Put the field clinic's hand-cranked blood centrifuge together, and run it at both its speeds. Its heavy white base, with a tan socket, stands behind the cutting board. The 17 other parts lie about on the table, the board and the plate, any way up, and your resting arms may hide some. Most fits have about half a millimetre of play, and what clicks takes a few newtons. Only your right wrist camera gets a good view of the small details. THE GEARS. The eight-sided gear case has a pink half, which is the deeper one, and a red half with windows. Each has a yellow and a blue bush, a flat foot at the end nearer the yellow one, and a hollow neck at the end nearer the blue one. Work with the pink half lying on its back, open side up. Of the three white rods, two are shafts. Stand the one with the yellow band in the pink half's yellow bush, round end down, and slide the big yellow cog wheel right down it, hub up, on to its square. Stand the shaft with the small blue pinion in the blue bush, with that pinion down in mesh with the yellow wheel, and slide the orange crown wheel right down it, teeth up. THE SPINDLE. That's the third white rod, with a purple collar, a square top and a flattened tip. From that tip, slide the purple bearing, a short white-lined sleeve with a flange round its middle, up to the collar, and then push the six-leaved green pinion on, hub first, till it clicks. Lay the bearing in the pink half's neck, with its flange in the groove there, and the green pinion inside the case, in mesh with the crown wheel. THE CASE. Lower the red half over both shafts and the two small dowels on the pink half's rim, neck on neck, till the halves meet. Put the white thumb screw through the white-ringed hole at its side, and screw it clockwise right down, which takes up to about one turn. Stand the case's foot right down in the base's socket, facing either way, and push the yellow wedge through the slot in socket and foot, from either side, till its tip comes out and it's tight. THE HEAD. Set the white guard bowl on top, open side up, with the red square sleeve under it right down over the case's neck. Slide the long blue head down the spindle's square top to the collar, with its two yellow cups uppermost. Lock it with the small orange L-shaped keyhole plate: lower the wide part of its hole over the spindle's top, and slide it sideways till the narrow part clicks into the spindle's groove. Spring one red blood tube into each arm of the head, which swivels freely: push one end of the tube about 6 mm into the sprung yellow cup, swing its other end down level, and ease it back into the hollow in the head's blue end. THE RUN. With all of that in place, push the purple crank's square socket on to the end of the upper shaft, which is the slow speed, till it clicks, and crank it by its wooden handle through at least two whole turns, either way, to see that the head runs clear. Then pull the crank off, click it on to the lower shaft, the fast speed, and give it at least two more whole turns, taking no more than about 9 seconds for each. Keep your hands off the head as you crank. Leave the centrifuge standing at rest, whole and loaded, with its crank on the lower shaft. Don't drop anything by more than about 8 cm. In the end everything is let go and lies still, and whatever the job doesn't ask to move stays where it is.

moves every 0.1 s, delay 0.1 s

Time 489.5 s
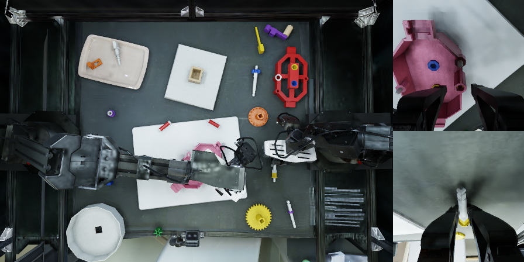C588 R568674228494592460599501486009 L512661221487598486432501573036

R503503499 L503477499499500497500
R503503500 L503476499500500497500
R503503500 L502480500
R503503500 L502484499
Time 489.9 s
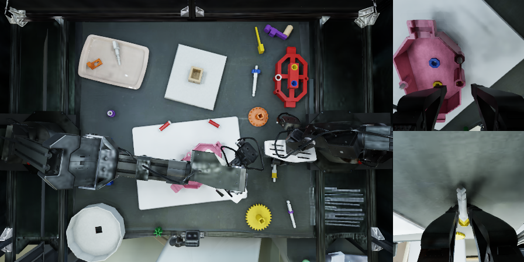C588 R568674228494592460599501486009 L512658221487598486432501573036

R503503500 L502485500
R503503500 L502485500
R503503500 L502486500
R503503500 L503486499499499497500
R503503500 L503486499499499497500
R503503500 L502486500
R503503500 L502486500
R503503500 L502486500
R503503500 L501487500
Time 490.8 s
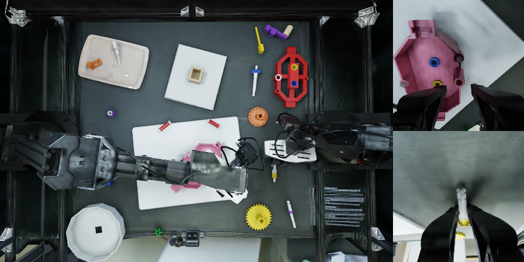C588 R568674228494592460599501486009 L512657221487598486432502573036

R503503500 L501488500
R503503500 L501488500
R503503500 L501488500
R503503500 L501488500
R503503500 L501488500
R503503500 L501488500
R503503500 L501488500
R503503500 L501490500
R503503500 L500494500
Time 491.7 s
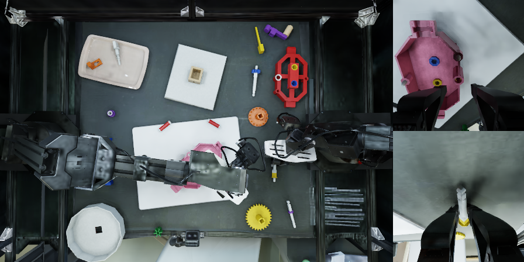C588 R568674228494592460599501486009 L512655221489598486432503573036

R503503500 L500497500
R503503500 L501497500
R503503500 L500497501
R503503500 L501497500
R503503500 L501498500
R503503500
R503503500
R503503500
R503503500
R503503500
R503503500
R503503500
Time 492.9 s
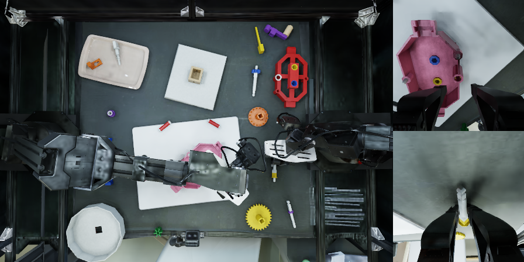C588 R568674228494592460599501486009 L512654220489598486432503573036

R503503500
R503503500
R502497500 L497499502501497500500
R502492499 L495497504501494500500
R500480499501500500492 L485494508502489500500
R496470499502499502492 L477494514502484501500
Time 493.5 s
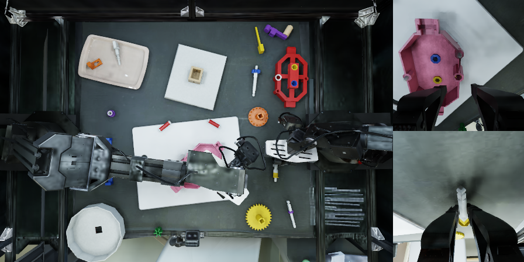C588 R569672228495592461599499485009 L511653221491599486427503568036

R491470499507498502492 L470494520503481500505
R488475500511497502492 L465496525503481501505
R488482499510497502492 L471499523502486501500
R486486499511497502492 L470502523502487501500
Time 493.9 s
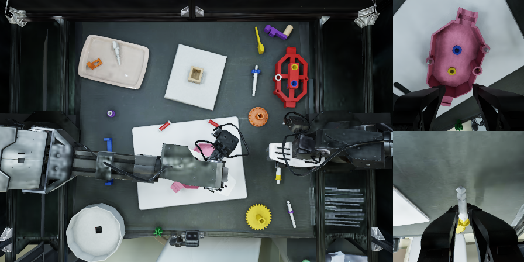C588 R567664228495595470599501487009 L501649226494599487414502551041

R482487500513498502492 L466504524502487501500
R480486498514496502492 L464504525503486501500
R478486498514496501492 L462506526502486502500
R477487498515497501492 L461507527502487502500
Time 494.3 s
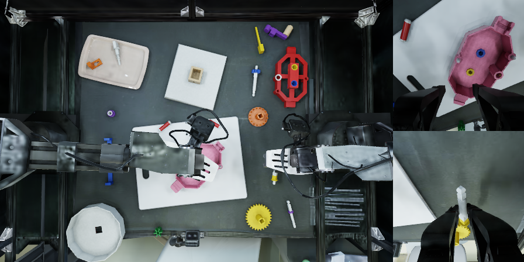C588 R562659228495599486599504489009 L490648233497599488407502537041

R476487499515497501492 L461508527502487502500
R474486498515496501492 L460509527502487502505
R472486498515496501492 L460510527502487503505
R471486497515497501492 L459511526502487503500
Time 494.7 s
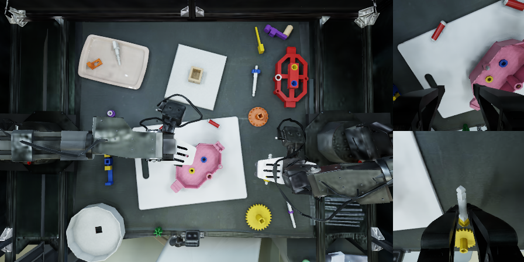C588 R554655228495600505600505493009 L478647241499599490402502522045

R470485497514497501492 L459512526502488503500
R468485496514497501492 L459513526502488503500
R468485497514498501492 L459513526502488503500
R468486496515497501492 L458514526502487503500
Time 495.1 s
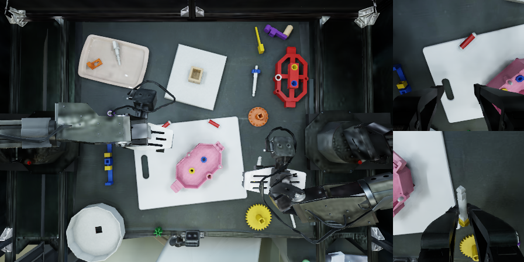C588 R546651228495598520600506497009 L467648247501600492400502509045

R467486497515497501492 L458516525502487504500
R467486496515497501492 L458516525502487504500
R478489497509499501492 L470515516501491504500
R477489496509499501492 L469516517501490504500
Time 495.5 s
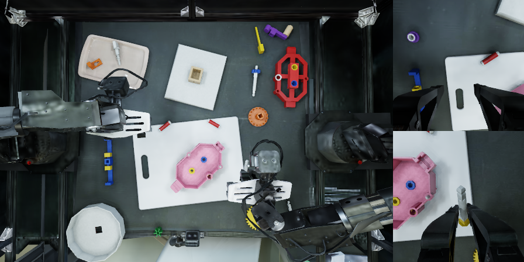C588 R536648228494593537600506501009 L455649255503600494400503494045

R472488497511499501492 L465517518501488505500
R469487496514498502492 L461518522501486505500
R466486496516497502492 L459519523501484505500
R463485495517497502492 L459521523502483504500
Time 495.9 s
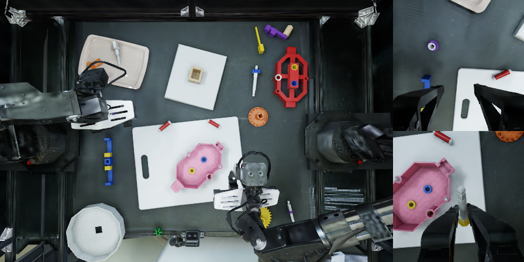C588 R527645227493586550600506503009 L445650261504600496402503479045

R470487496514498502492 L466519517501486504500
R469487496515498502492 L470521515501486504500
R465486496518497501492 L470523513500484505500
R463487495521496501492 L475526511500487505500
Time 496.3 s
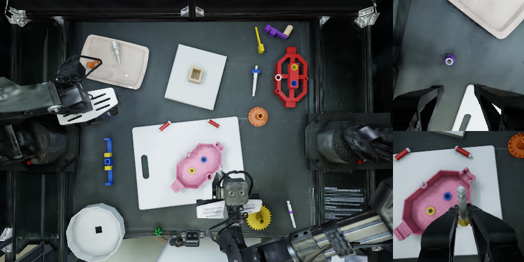C588 R516642226491574566600506507009 L436653267505600500408504461045

R464487495522496502492 L480528506500490505500
R468489496522496502492 L486527502499495505500
R472490496521497502492 L489525499498498505500
R481491497513498502492 L490520499498499506500
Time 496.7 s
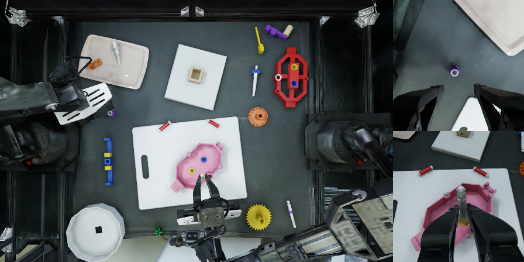C588 R504640226488554583599503513009 L432658270506600502413506451045

R486492497511498502492 L490516498498500506500
R487494497512498502492 L490514498498500506500
R490496496511498502492 L490513498498500505500
R493497496508498502492 L490513498498500505500
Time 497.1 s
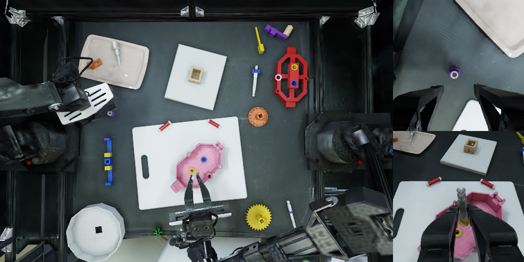C588 R499641225486538592599500515009 L433660270505600502413506451045

R495497497504498502492 L489513497498500506500
R497497498 L489513497498500506500
R498497498 L490512498498500506500
R498498497 L490512497498500506500
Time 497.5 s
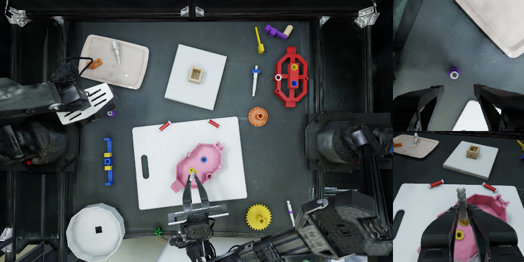C588 R498642225485534593599499516009 L432660270505600503413506451045

R499500498 L489513497498500506500
R499500498 L490513497498500506500
R499500498 L490512497498500505500
R500499498 L490512497498500505500
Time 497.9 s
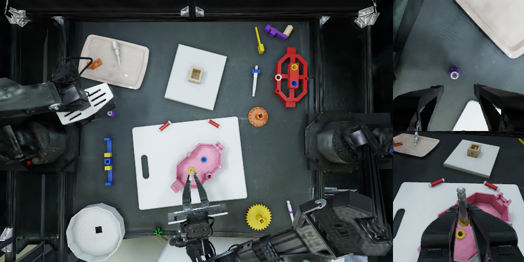C588 R498644225484534593599500517009 L432660270505600503413506451045

R500498498 L490513497498500506500
R500496498 L491512497498500505500
R501496498 L491512497498500505500
R500495498 L490512497498501506500
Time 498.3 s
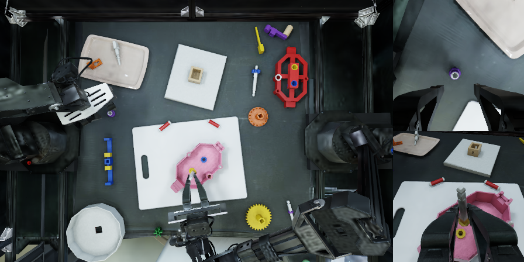C588 R498645225484534593599500517009 L432660270505600503413506451045

R500495498 L490512497497501506500
R500495498 L490512497497500506500
R500495498 L491512497498500505500
R500495498 L491512497498500505500
R500494498 L491512498498500505500
R500495498 L490512497498501505500
R500495498 L490512497498501505500
R500495499 L490512497498500506500
R500495500 L491512497498500506500
R500495500 L491512498498501505500
R500495500 L491512497498501505500
R500495500 L491512497498500505500
R500495500 L490512497498500506500
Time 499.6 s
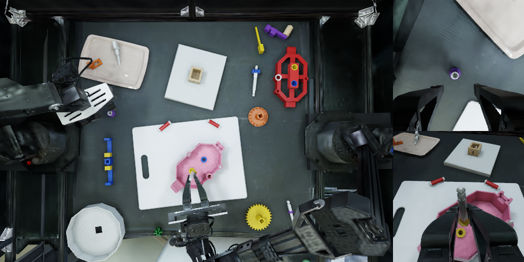C588 R498645225484534593599500517009 L432660270505600503413506451045

R500495500 L490512497498501506500
R500496499499500502492 L491512497498501505500
R499498499499500503492 L491512497498501505500
R499501498499500505492 L491512497498500505500
R499504497500500506492 L491512497497500506500
R500507497500500505492 L490512497497501506500
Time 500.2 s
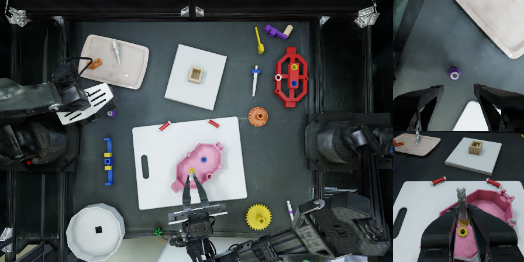C588 R498645224483534592599504516009 L432660270505600503413506451045

R500509497500500504492 L491511497498501505500
R500506498 L491511497498500505500
R500506500 L491511498498500505500
R500507500 L491512498498500505500
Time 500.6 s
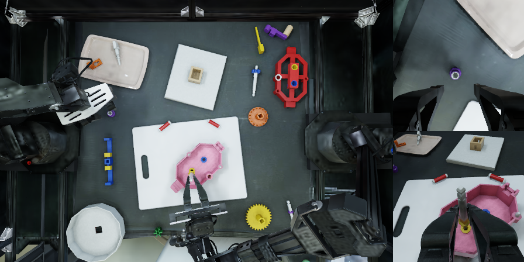C588 R498648223482534592598509516009 L432660270505600502413505451045

R501507500 L491511497498501505500
R500507501 L491511497498501505500
R500507500 L491511498498500505500
R501505500 L491512498498500505500
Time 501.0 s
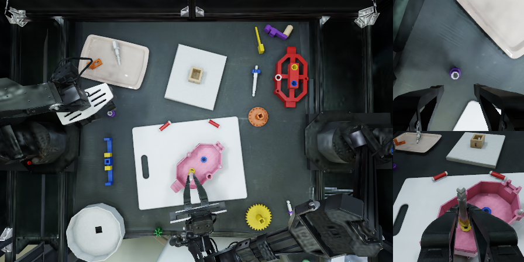C588 R497651223482534592598509516009 L432660270505600502413505451045

R501503501 L491511498498500505500
R501500500 L491512497498500505500
L491512498498500505500
L491511498498501505500
L490511497498501505500
L490512497498500506500
L490512497498500506500
L490512497498501506500
L491512497498501505500
L491512497498500505500
L491512497498500505500
L490512497498501506500
L490512497498501506500
L490512497498500506500
L491512497498500505500
R501500500 L491512497498501505500
R501501500 L491512497498501505500
R500503501499501499492 L491512497497500506500
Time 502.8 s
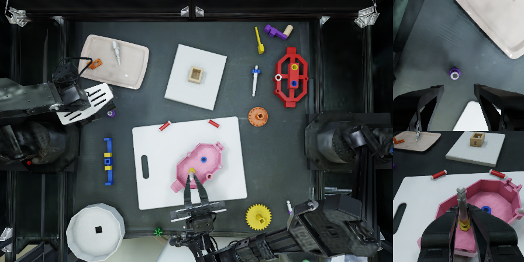C588 R498652224482533592598509516009 L432660270505600503413506451045

R500505501497501499492 L491512497497500506500
R499507501496501499492 L491511497498500505500
R498508502 L491511497498501505500
R498509502499500500492 L491511498498501505500
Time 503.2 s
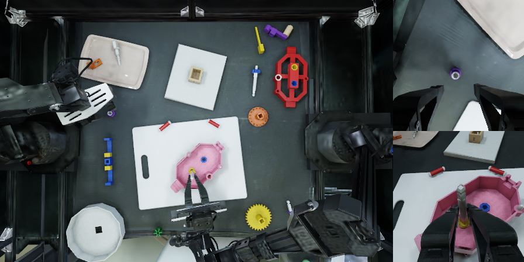C588 R498654223483536592598508516009 L432660270505600502413505450045

R498508502 L491511498498501505500
R499509502502500500492 L491511497498501505500
R499511501503500500492 L491511497498501505500
R500511501 L491511498498500505500
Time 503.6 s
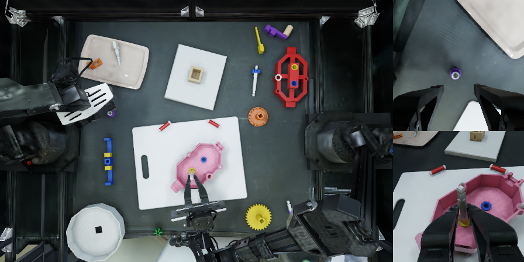C588 R498654223482535592598509516009 L432660270505600502413505450045

R500510502 L491511498498500505500
R500510502 L491511497498501505500
R500510502 L491511497498501505500
R500510503 L491511498498500505500
R500510503 L491511498498500505500
R500510503 L491511498498501505500
R500510503 L491511498498501505500
R500510503 L491511498498500505500
R500510503 L491511497498501505500
R500510503 L491511497498501505500
R500510503 L491511498498500505500
R500509502 L491511498498500505500
R501510502 L491511498498500505500
R501510502 L491511498498501505500
R501509503 L491511497498501505500
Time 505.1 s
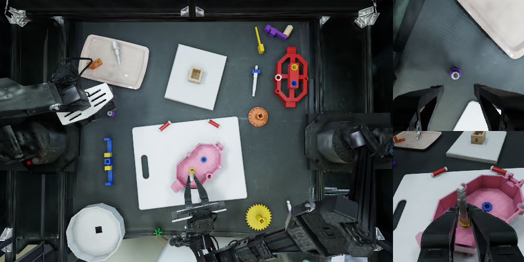C588 R498654223481533593598510517009 L432660270504600502413505450045

R500510502 L492509498498501504500
R501510502 L493509498498500504500
R501509503 L493508498498500504500
R501510503 L493508498499500504500
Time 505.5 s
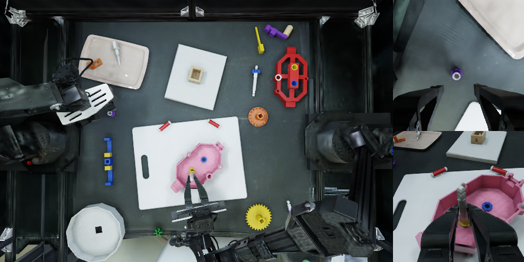C588 R498654223481533593598510517009 L432661270504600502413504451045

R501510502 L493508498499500504500
R501510502 L493508498499500504500
R501510503 L494508498498500503500
R501510502 L494508498498500503500
R501507502 L494508498498500503500
R500505502 L493508498499501504500
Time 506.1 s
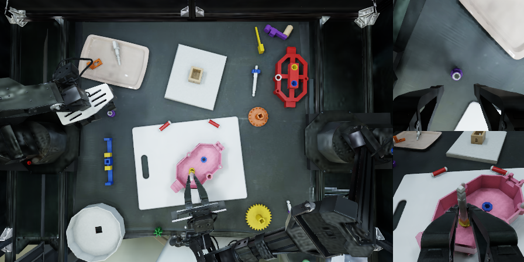C588 R498654223481533593598510517009 L432661270504600502413504450045

R500500501499500499492 L493508498499501504500
R500495501 L493508498499501504500
R500493503497500498492 L494508498498500504500
R501492505494501496492 L494508498498500504500
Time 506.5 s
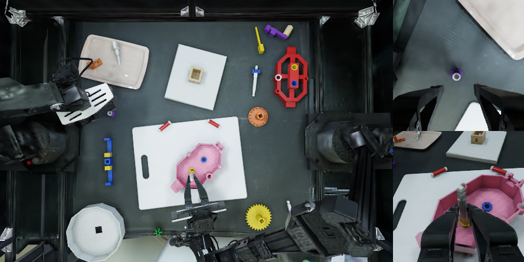C588 R498654223481533592598509517009 L432661270504600502413504451045

R500494505495501497492 L493508497498500504500
R500496504496501499492 L494507498499500503500
R499496503 L494507498499501503500
R499495503 L494508498499501503500
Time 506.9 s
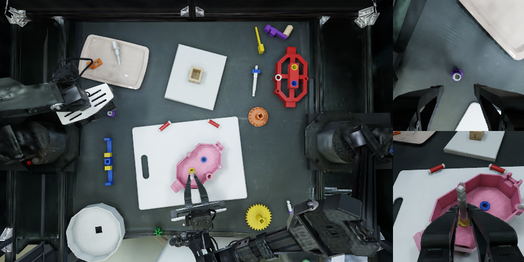C588 R498654223483538591598507516009 L431661270503600502413504450045

R499495503 L494508498499501503500
R499495502 L494508498499500504500
R499495502 L494507498499500504500
R499495502 L493507497498501504500
R499495502 L494507498498501503500
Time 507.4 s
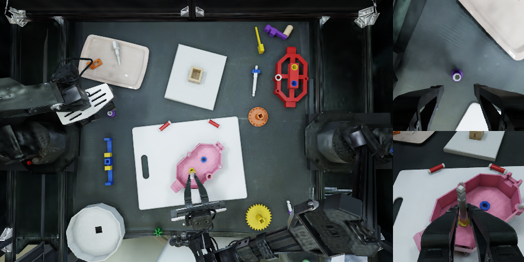C588 R498654223483538591598507516009 L431661270503600502413504450045

R499495502 L495507498499500503500
R499495502 L495507498499500503500
R499495502 L495507498499501503500
R499495502 L494507498499501503500
R500496503 L494507498499500503500
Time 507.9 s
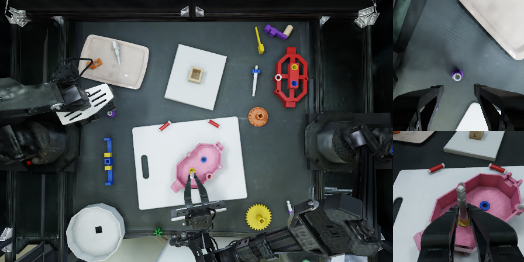C588 R498654223483538591599506516009 L431661270503600502413504451045

R499496502 L494507498499500503500
R499496502 L494507498499501503500
R499496501 L494507498499501503500
R499496501 L494507498499500503500
R499496501 L494507498499500503500
R499496501 L494507498499501503500
R499495502502500501492 L494507498499501503500
R499495502 L494507498499500503500
R499494502503500502492 L494507498499500503500
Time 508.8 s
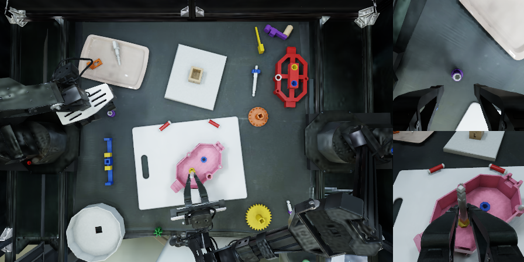C588 R498654224483538591599507516009 L431661270503600502413504451045

R499495502503500502492 L494507498499501503500
R499496502502500502492 L494507498499501503500
R499499502 L494507498499500503500
L494507498499500503500
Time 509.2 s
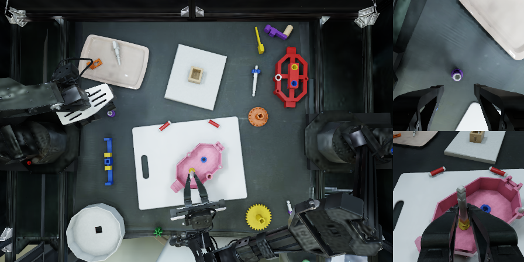C588 R498653224483537591598507516009 L431661270503600502413504451045

L494507498499501503500
R498499501 L494507498499501503500
L494507498499500503500
L494507498499500503500
L494507498499501503500
